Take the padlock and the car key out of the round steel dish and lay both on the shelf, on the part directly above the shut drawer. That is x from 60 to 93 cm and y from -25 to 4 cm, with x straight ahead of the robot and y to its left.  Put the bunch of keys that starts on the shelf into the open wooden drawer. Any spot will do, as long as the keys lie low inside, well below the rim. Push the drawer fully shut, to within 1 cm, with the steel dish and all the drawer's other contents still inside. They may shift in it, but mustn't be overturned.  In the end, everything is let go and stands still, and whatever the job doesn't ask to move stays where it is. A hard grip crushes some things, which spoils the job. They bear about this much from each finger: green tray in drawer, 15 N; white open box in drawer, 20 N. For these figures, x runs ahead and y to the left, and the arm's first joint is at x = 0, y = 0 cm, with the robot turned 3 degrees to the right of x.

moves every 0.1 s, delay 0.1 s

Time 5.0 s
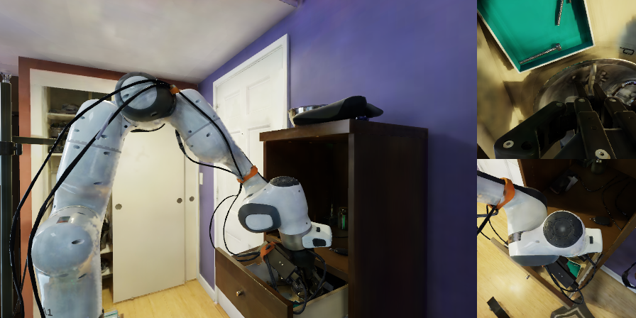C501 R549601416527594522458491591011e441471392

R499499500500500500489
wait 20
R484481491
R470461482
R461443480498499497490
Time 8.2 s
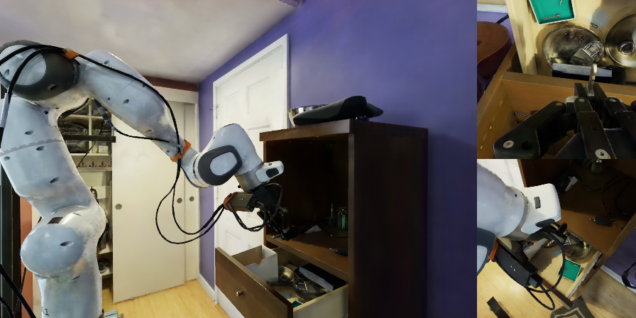C501 R532558416551586508452521585011e400462376

R569527544494499493490
R578535545497499495490
R580535546498499496490
R574528544499499496490
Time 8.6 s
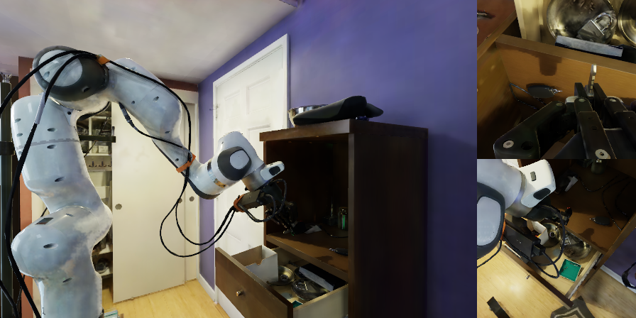C501 R544560427559581500453534581011e410462383

R567520542499499495490
R553516532499500496490
R541516523499500497490
R526517512500501499490
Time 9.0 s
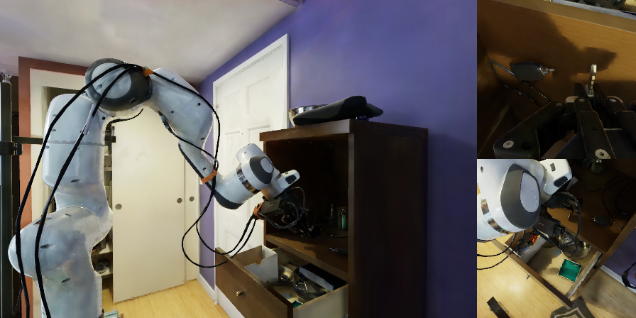C501 R559566437563578501453537580011e429465387

R515518505
R509513502501502501490
R507508500
R507505501
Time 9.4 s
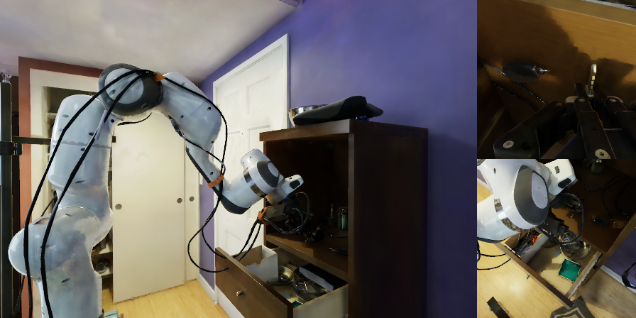C501 R561570438563578500453538580011e434467387

R507504501
R507504501
R507504501
R507504501
R507504501
R507504502500501500516
R506504503500500500516
R505503503500500500516
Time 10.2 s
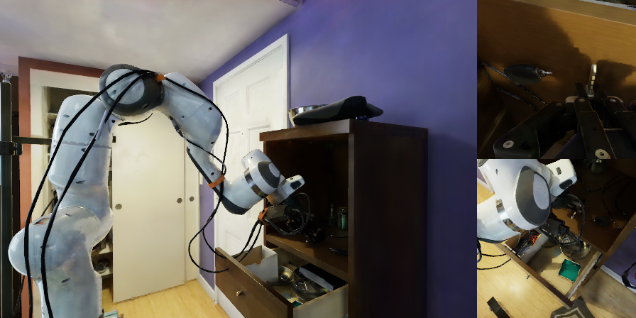C501 R562570437563578500454537581015e435467387

R503502502500500500508
hold
hold
hold
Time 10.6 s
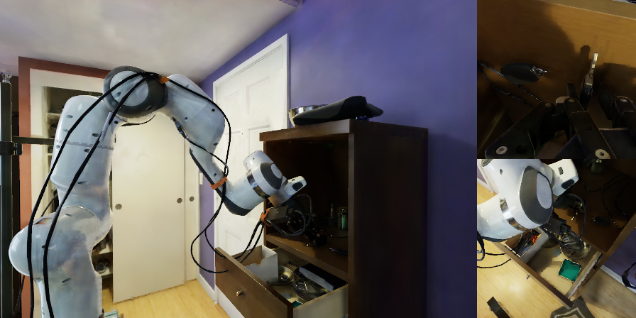C501 R563571438562578500454537581027e437468388

hold
hold
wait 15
R479484492500501504500
R459469485500501508500
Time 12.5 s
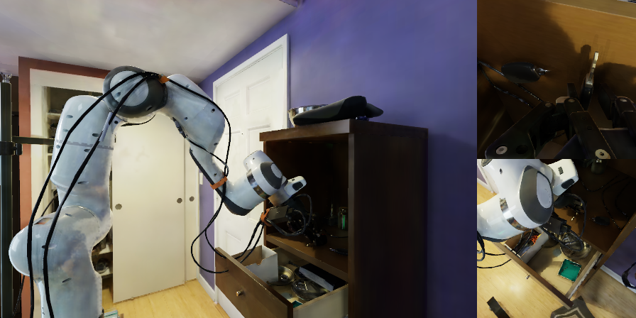C501 R563571438562578500454537581027e433467387

R444471468500502516500
R444478465500501517500
R434491448501502525500
R430505437502503532505
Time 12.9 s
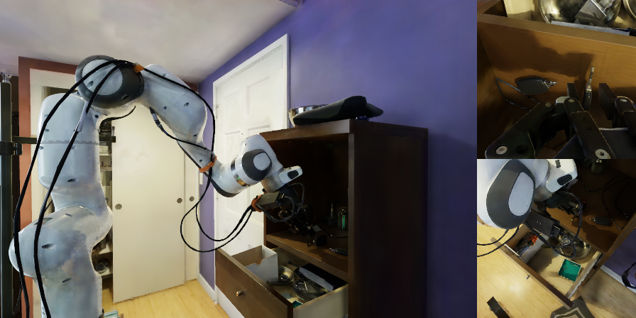C501 R551563430551586498453530583027e422464386

R427512429504503537505
R431512434505503536513
R436511442506502533508
R446520458506501527507
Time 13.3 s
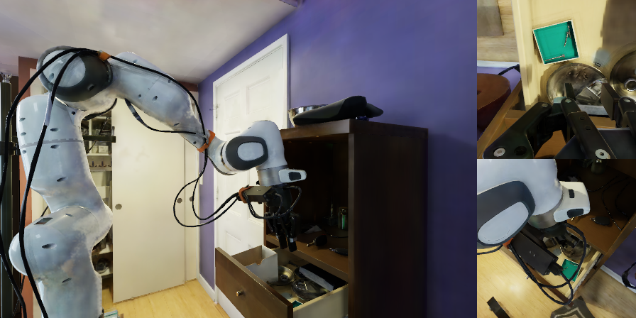C501 R530566407516599495452512587036e411462382

R455530469506501521500
R470547486505499512500
R481561499505498504500
R490558508504498498500
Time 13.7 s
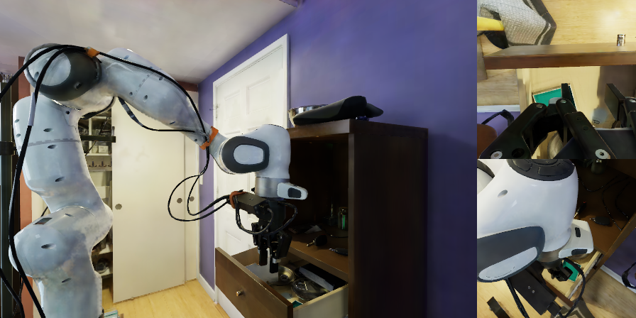C501 R515574396495600496452501588040e410462380

R495552510504498495500
R491527505504498495500
R486505498504499496500
R481494493503499498500
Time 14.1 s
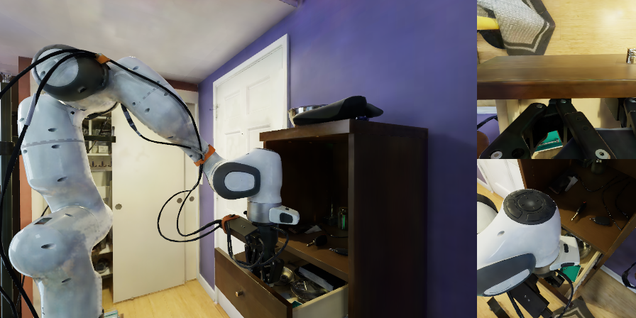C501 R512587396498600497451502587040e411462380

R476493489503499498500
R469494484503499499500
R463496480503499499500
R466497481
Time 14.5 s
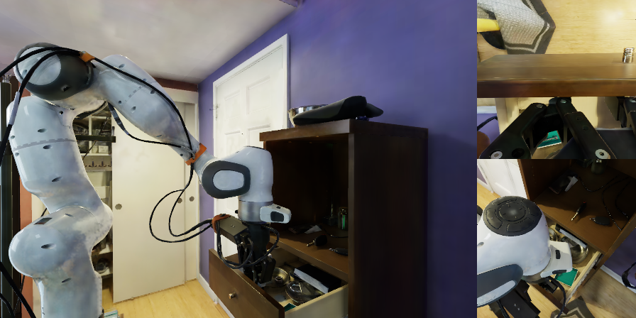C501 R506586394499600498451502587040e405462379

R472497484
R483497490
R491498495
R497499497
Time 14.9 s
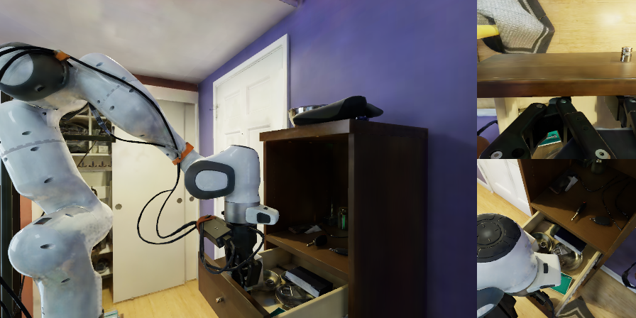C501 R499585390500600498451501587040e396462377

R499499497
R500500498
R500500498
R500500498
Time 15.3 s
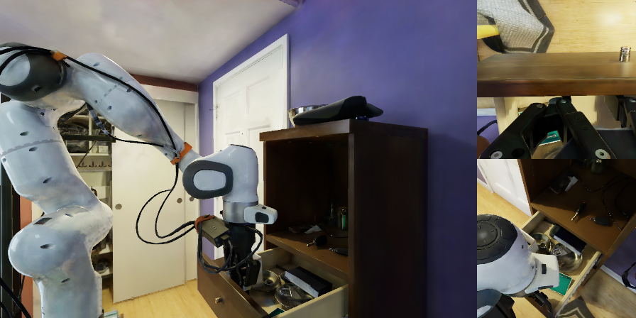C501 R498585390500600498451501587040e395463377

R500500498
hold
hold
hold
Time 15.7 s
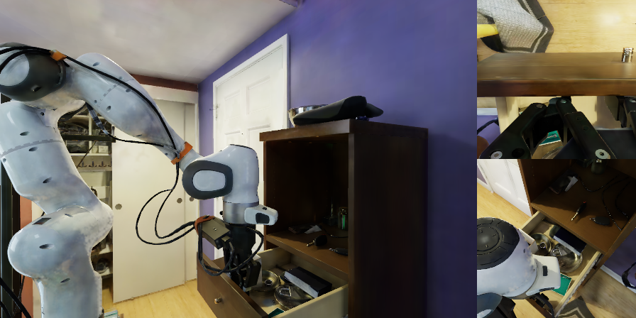C501 R498585389500600499450500587040e395463377

hold
hold
hold
hold
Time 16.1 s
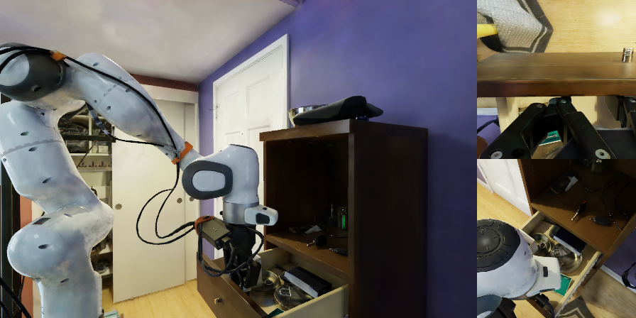C501 R498585389500600500450500587040e395463378

R519496518501511494500
R537493533503521488500
R555490547503529483500
R565491554504533481500
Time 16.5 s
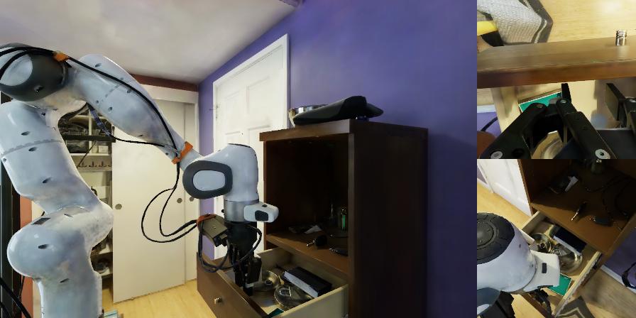C501 R503583394506600501460502592040e395463379

R567493555504533482512
R567496553504533483512
R566500547504530484510
R565503544504528484500
